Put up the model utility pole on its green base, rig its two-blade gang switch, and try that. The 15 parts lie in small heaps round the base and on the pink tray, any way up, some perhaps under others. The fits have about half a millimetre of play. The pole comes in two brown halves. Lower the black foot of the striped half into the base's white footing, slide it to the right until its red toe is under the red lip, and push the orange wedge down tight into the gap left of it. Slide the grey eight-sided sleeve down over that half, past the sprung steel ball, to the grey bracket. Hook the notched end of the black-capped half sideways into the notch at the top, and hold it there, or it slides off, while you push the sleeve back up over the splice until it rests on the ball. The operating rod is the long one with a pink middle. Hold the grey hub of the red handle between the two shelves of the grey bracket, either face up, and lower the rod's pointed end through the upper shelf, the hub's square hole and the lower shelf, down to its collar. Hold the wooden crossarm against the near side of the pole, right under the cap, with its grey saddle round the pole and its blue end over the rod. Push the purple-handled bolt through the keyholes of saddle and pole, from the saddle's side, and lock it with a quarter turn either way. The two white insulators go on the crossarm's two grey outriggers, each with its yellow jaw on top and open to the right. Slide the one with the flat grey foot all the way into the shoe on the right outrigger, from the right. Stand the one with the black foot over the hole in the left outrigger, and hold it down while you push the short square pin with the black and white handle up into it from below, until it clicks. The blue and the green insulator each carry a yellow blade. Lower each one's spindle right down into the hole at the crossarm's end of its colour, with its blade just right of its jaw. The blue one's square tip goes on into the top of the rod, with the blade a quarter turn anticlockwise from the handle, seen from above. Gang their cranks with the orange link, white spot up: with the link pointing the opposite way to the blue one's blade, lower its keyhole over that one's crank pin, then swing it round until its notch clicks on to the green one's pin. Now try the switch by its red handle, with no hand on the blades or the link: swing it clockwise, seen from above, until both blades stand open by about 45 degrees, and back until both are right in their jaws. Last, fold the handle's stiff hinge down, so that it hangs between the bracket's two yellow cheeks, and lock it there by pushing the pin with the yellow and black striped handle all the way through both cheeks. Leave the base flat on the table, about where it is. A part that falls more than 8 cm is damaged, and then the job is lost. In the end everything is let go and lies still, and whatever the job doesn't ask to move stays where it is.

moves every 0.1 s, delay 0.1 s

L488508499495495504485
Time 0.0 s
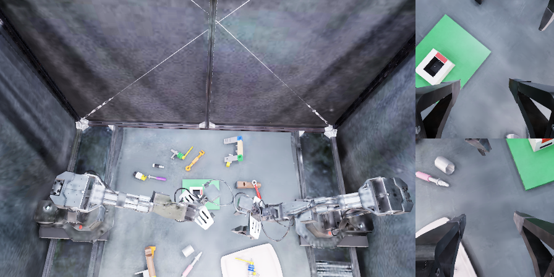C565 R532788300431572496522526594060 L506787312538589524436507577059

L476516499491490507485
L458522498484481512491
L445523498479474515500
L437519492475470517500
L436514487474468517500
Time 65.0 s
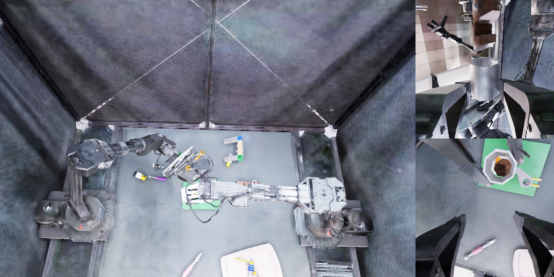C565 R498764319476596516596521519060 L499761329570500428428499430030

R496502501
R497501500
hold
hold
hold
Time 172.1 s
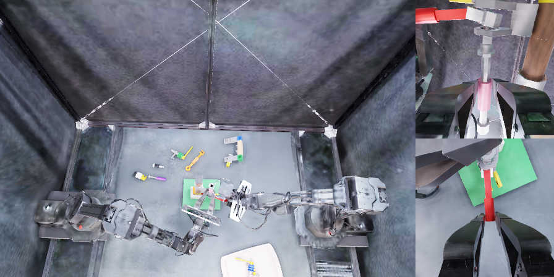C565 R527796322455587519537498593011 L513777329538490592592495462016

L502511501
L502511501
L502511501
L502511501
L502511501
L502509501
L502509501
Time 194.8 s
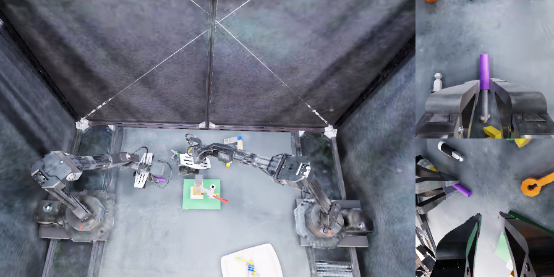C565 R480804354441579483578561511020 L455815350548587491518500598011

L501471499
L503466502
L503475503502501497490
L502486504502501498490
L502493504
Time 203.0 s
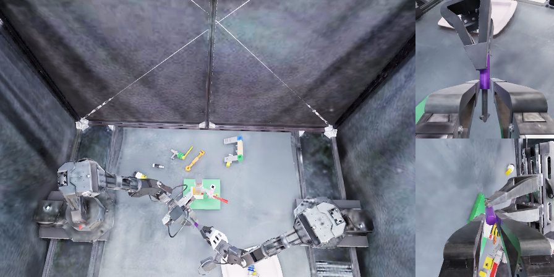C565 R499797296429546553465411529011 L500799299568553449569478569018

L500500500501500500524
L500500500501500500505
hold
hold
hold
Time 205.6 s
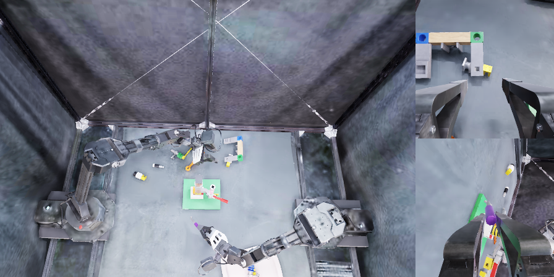C565 R499797296429546553465411529011 L524800373580559487505515599042

L531508505501499498500
L519499503
L510494504501499498500
L506490506502499497500
L505490506502499498500
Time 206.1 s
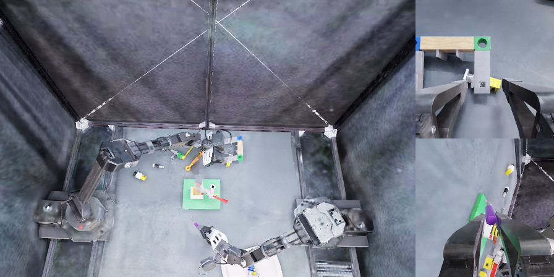C565 R499797296429546553465411529011 L531805372580559487505515599042

L505490505502499498500
L505490505
L504491504
L503493502
L501494502
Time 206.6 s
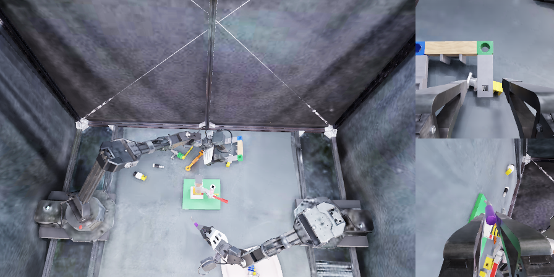C565 R499797296429546553465411529011 L532804374581558488504513599042

L501496500
L501496500
L501496501
L501496500
L500496501
L500497500
L500497500
L500497501
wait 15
L507505499
L513510498499500500500
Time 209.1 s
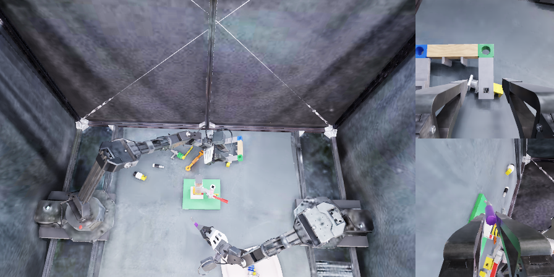C565 R499797296429546553465411529011 L533802374581557489504513599042

L517516496
L516524494
L514524495
L511522497
L506518498
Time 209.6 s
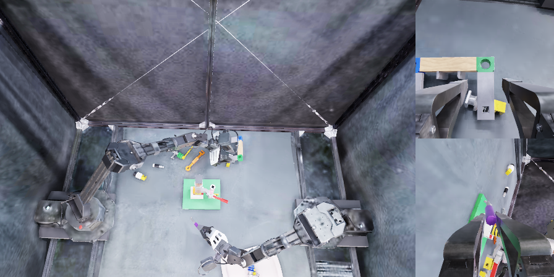C565 R499797296429546553465411529011 L540805373582556489505513599042

L502514498
L500514499
L499513499
L499513499
L499512499
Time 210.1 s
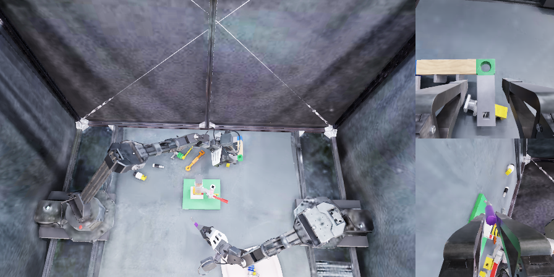C565 R499797296429546553465411529011 L541806373582556489505513599042

L499510499
L499505499
L500502500
hold
hold
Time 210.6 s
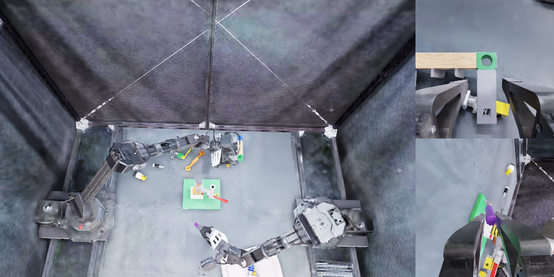C565 R499797296429546553465411529011 L540808373581557489504514599042

hold
hold
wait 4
L500500500500500499460
L500500500500500499460
L499500500500500500473
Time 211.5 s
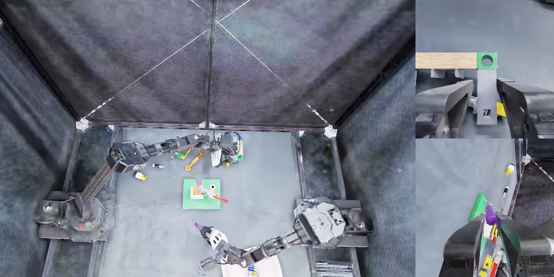C565 R499797296429546553465411529011 L541808373582557489504514599022

L499501499500500500480
L499501499500500500480
L499501499500500500480
L498492499
L498482499
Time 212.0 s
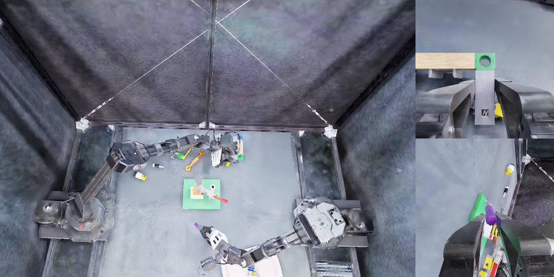C565 R499797296429546553465411529011 L541808373582557489504514599022

L499473499
L500463500
L501468500
L502477501
L502484501
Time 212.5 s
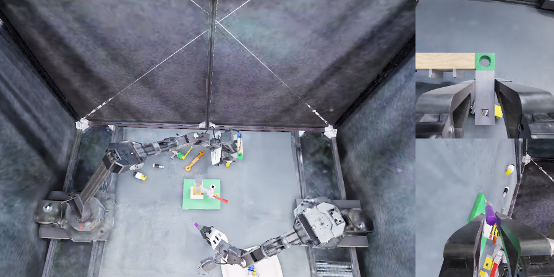C565 R499797296429546553465411529011 L540802372580558488504515599022

L502485501
L503484502
L503484502
L502488501
L502492501
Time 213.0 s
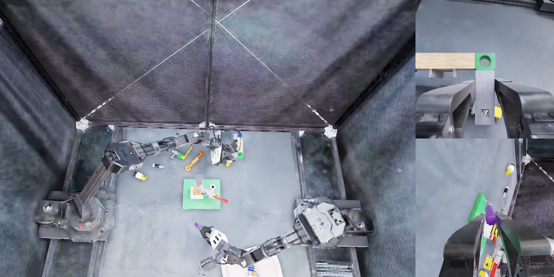C565 R499797296429546553465411529011 L540800373581558489504514599022

L501495501
L501497501
L501497501
hold
hold
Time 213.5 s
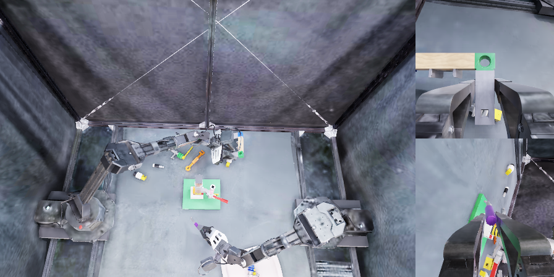C565 R499797296429546553465411529011 L540799373581557489504514599022

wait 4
L502490492501505499490
L505480484503511498490
L508462473506519495490
L510451465507524492490
L509441458509528490490
L505437455510530490490
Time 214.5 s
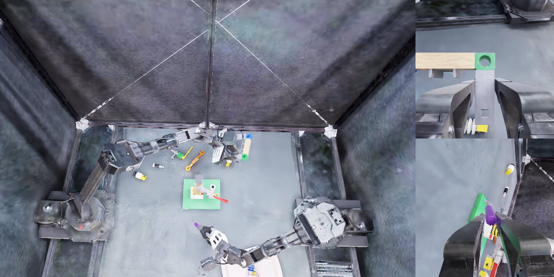C565 R499797296429546553465411529011 L544782362580552471531505595022

L497437453511531490490
L491438453512532490490
L481441453513532492490
L474444453514532493490
L463449455516533496490
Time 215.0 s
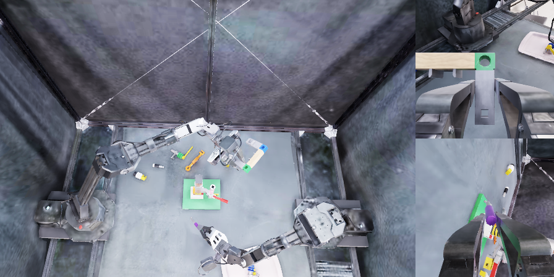C565 R499797296429546553465411529011 L539754342566550444571482568022

L456455457517533498490
L444465464519532503490
L437474468520531508490
R492492501498505505491 L430491479520526515490
R485485501497509511491 L426505487521521519490
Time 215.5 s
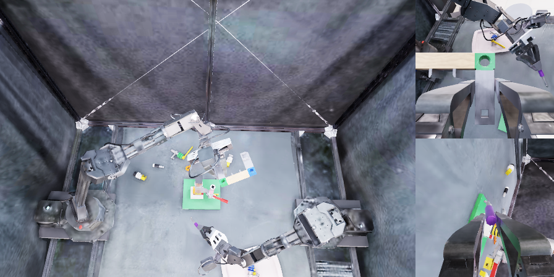C565 R498795296429544555469410531011 L511737326530573439596476517022

R477475499494516519491 L432525495518514522490
R473470495491520524491 L439540499515510523490
R475466494490523528491 L456549501510507519490
R478465495490525531491 L468549500507507514490
R489465502494528531491 L483545499503505509490
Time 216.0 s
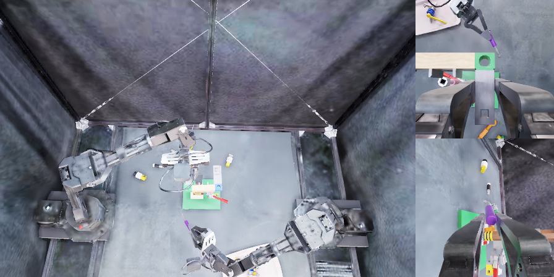C565 R488783295435526571513411544011 L490748325505588453600496502022

R498465507497529531491 L493541499500502506490
R511465516505530528491 L498532505499501504490
R521466522511530524491 L498524510499501504490
R526470524515527517491 L498518509498500504490
R526473523516523513491 L499517506498499504490
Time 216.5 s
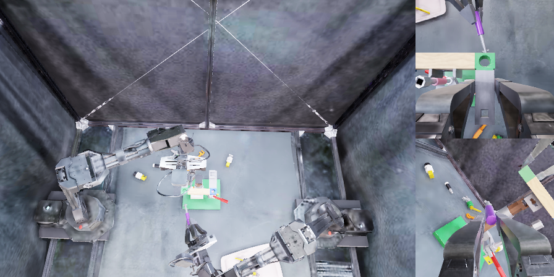C565 R493768301466497594561423520011 L489755327502589455600497499022

R521480519513518510491 L499517504498500504490
R516485513509513508491 L499517502498500504490
R508490507505507505491 L499517502498500505490
R503494504503503503491 L499516501497500505490
R500497503 L499513501498500504490
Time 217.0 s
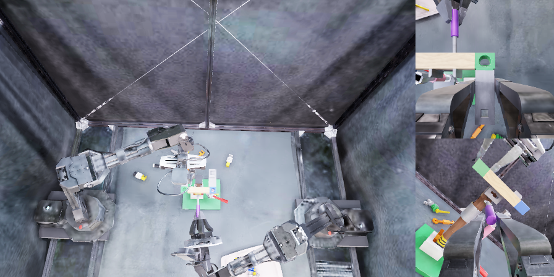C565 R499763305483482597570428499011 L489757328501589454600499500022

R499498503 L499508501
R499498504 L499504500
R499498504
R499498504
R500499502
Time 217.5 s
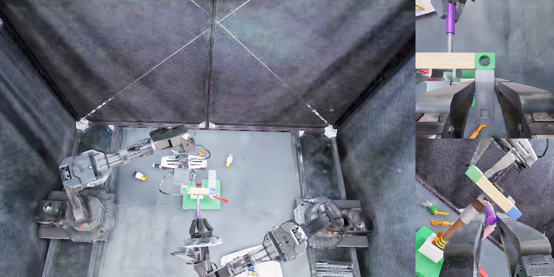C565 R499763306484482597570429498011 L488759328499589454600501500022

hold
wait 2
L500500504498500500490
L501500507
L501500509497500499490
L502499509
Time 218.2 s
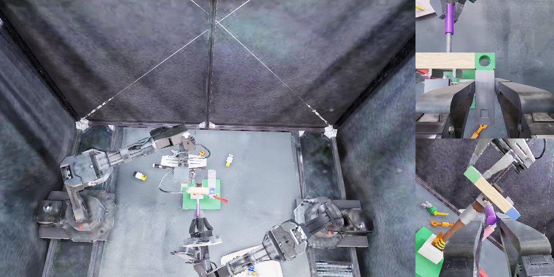C565 R499763306484481597571429498011 L488760329499587451600501499022

L502498510
L501498511
L502498509
L502498506
L502498504
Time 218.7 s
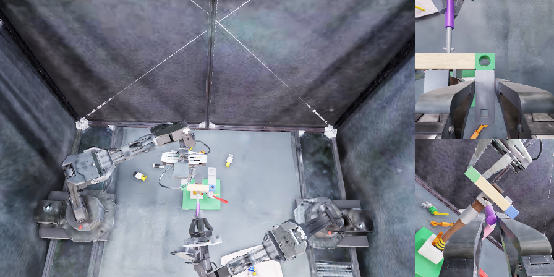C565 R499763306484481597571429498011 L488760331499586449600501499022

L502498504
L502498504
L502498504
L501498503
L501498501
hold
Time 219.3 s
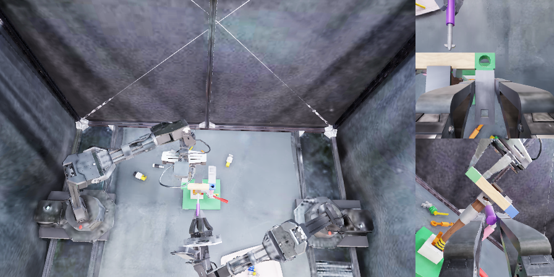C565 R499763306484481597571429498011 L488759332499587450600500499022

hold
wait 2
R500499503500500503491 L499499503
R500499506500500505491 L499499506501499500490
R500499506500501504491 L499499506
R500499509500501504491 L499500504
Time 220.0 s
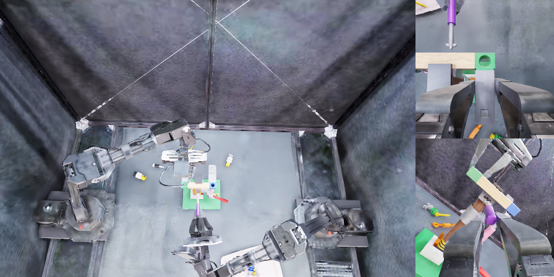C565 R499763307484481597573432498011 L488759333500587451600500500022

R500498509500501506491 L500500502
R500499508500501505491
R500499509501501505491
R499498510501500506491
R499499508500500504491
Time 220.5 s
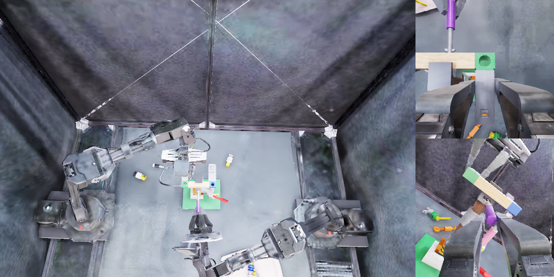C565 R499762309486480597579438498011 L488759333500587451600500500022

R500500505
R500501503
R500500502
R500500502
R500500502
R500499502
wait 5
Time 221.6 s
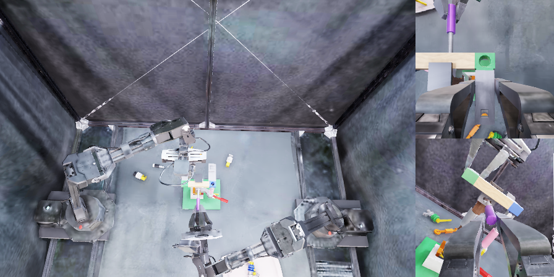C565 R499763311487480597579439498011 L488759334500587451600500500022

R500499503
R500499506
R500499507499500501491
R500498508
R500498507
R500499506
R500498504
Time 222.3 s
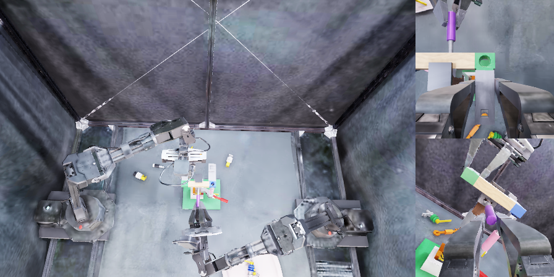C565 R499763314487481597580439499011 L488759334500587451600500500022

hold
hold
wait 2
R500499503
R500499504500499501491
R500498506
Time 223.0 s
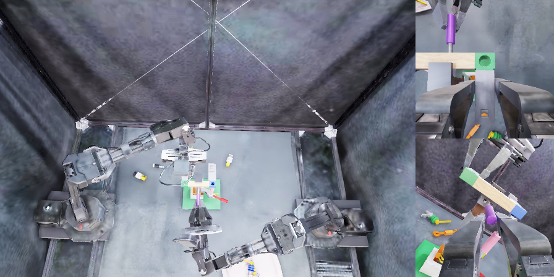C565 R499762315487481597580440499011 L488759334500587451600500500022

R500499508
R500500506
R500500503
hold
hold
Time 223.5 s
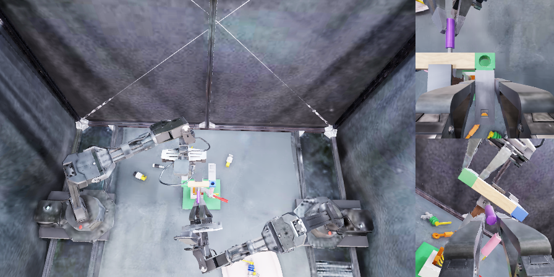C565 R499762317486481597580440499011 L488759334500587451600500500022

R500499500499501501491 L500500501499500500490
R500499499 L500500502498500500490
R500499500498502504491 L500500501497500500490
R500499501498502506491 L500500502497500500490
R500499501499502507491
R500500501500503507491
R500502500499502503491
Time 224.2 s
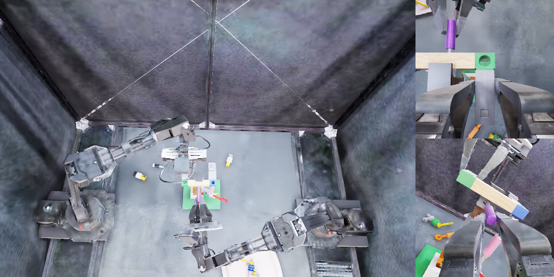C565 R499761317489482598585447499011 L489759334501586448600500501022

R500503500499500500491
R500503500499499496491
R500503500500499494491
R500502500500499492491
R500503499500499492491
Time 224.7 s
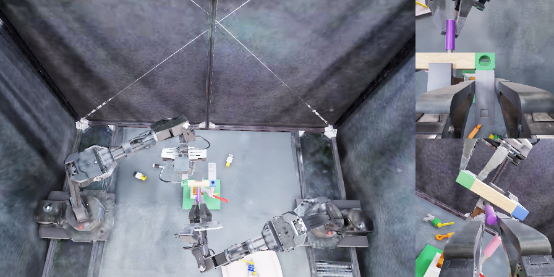C565 R499761318488483598582443500011 L488759334500585448600500501022

R500503499500499492491
R500502498500499492491
R500502498501499492491
R501502498501500492491
R501502497502501495491
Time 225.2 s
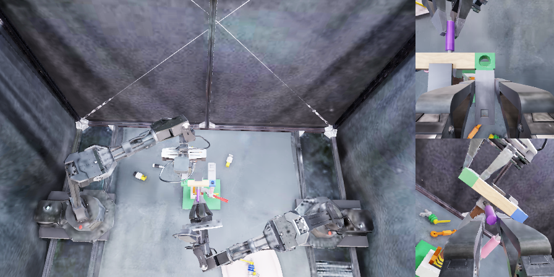C565 R499761318485483597576435501011 L488759334500585448600500501022

R501502498502501499491
R501501497502502503491
R500501497501502505491
R500503497500501505491
R500503498500501505491
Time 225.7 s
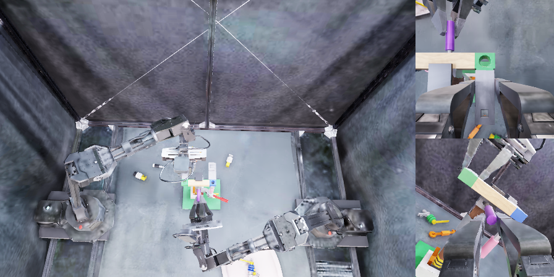C565 R499761318487483598579438500011 L489759334501585448600500501022

R499503498
R499503498
R499504497
R499503497
R500504497
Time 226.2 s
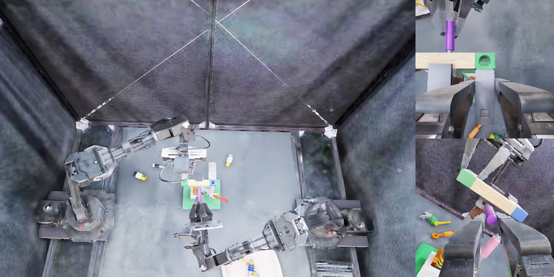C565 R499761318488483598581441500011 L489759334501585448600500501022

R499503498
R500503498
R500503498
R500502498
R500501498
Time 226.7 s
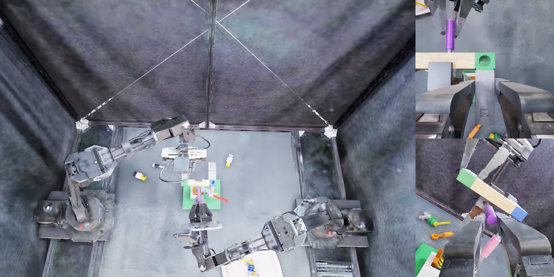C565 R499761318488482598581441499011 L488759335500586448600500501022

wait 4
R500501500499500499509 L500501499499500500514
L500500499499500500511
L500500499499500500508
hold
hold
hold
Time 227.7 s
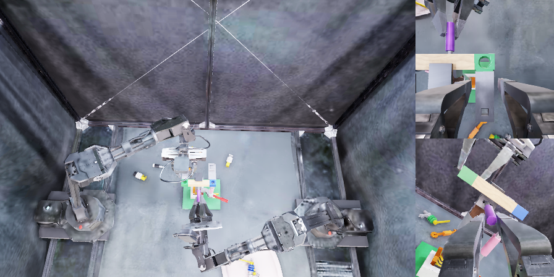C565 R500762318489483598580440499011 L489759334500585448600500501032

R499499500502500500500 L500495503
R500498501503501500500 L500490507
R500498504 L501483512
R500499507 L502477516
R500499509 L502477516
R500499512 L501480514
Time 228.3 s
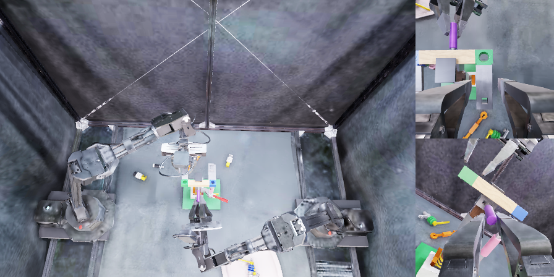C565 R499762318488481597580440498011 L488752338499585447600501500032

R500499511 L501488509
R501499509 L501494505
R502499507 L502497502
R501499506 L502498501
R501499506 L502498501
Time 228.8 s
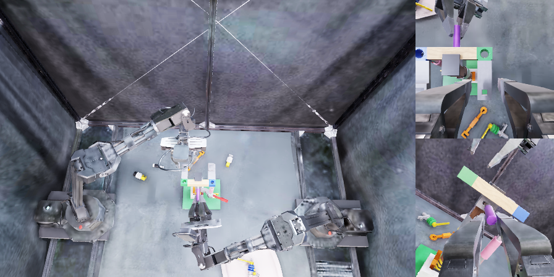C565 R499762319488481597580440498011 L488749340500585447600501500032

R501499506 L502498501
R501499505
R501499504
R501499501
hold
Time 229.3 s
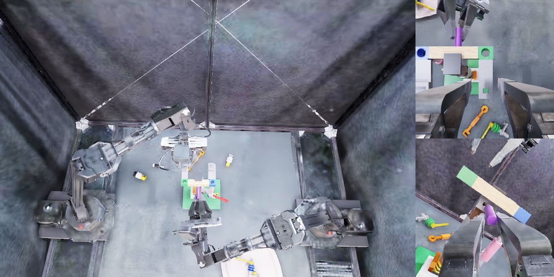C565 R499762321489480597580440497011 L489749340500585448600500500032

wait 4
R500500501
R501500501500501502500
R501500502500502504500
R501500503499502503500
R500501503498501501500
R499502502499500499500
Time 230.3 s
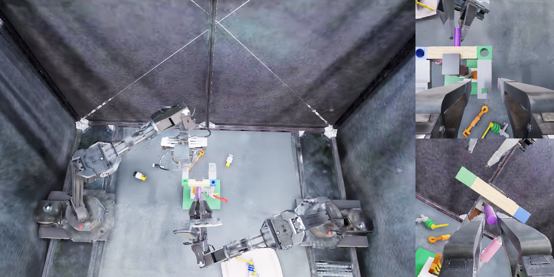C565 R500762321490480598581442496011 L489749340500585447600500500032

R499501502499499497500
R499501502499498496500
R499499502500498495500
R499499501500499494500
R499498501501499494500
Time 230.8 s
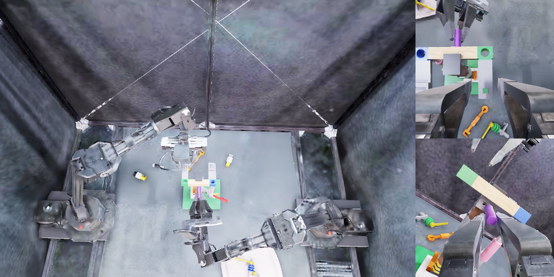C565 R500762321488481597578438497011 L489749340500585447600500500032

R499499501501500496500
R500499501502501498500
R500499501501501501500
R500499501501502503500
R499500501500501504500
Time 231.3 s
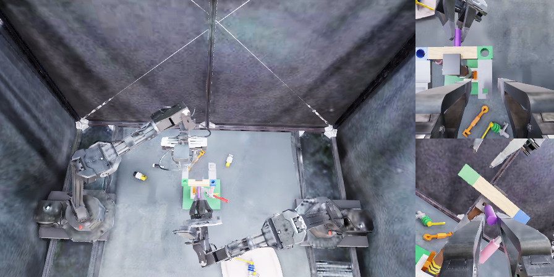C565 R500761321488480597577436496011 L489749340500585447600500500032

R499502500499500503500
R498502501
R499502501
R499502501
R499502501
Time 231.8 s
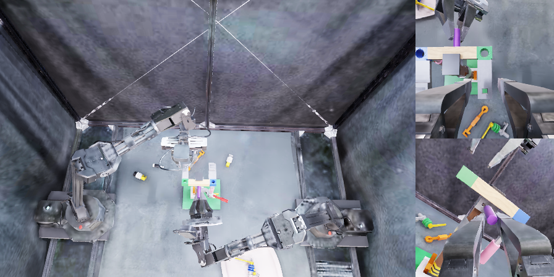C565 R500761322488480597579439497011 L489749340500585447600500500032

R499502501
R498502500
R499502500
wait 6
R500500501
R501499502500500501500
R501499502
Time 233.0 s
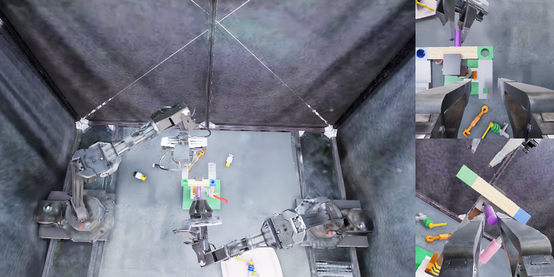C565 R499762322489480597579439497011 L489749340500585447600500500032

hold
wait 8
R500499502
R500500504
R500500506
R500499508
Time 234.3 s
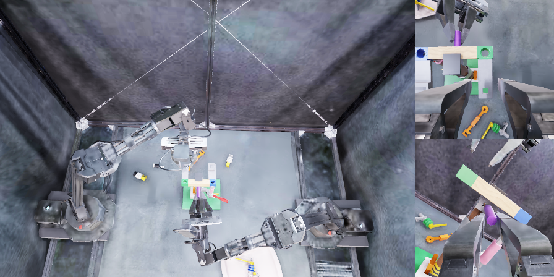C565 R500762322488480597579439497011 L489749340500585447600500500032

R500499510
R500499512
R501499511
R501499509
R501499507
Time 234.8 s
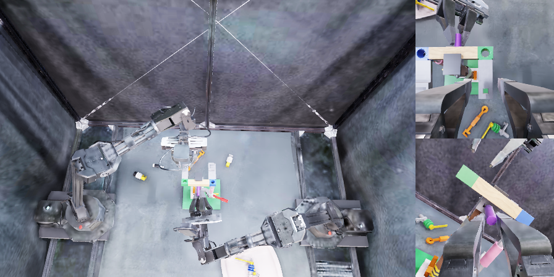C565 R499762324488480597579439497011 L489749340500585447600500500032

R501499506
R501499506
R501499504
R501499503
R501499503
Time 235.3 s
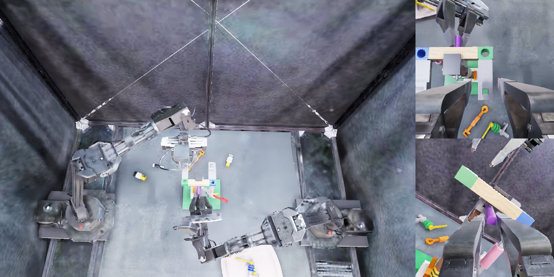C565 R499762325488480597579439497011 L489749340500585447600500500032

R501499502
R501500502
R501500502
R501499502
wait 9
R500500500500500495490
R500499500500500490490
R500499499500499487490
R500500500500499486491
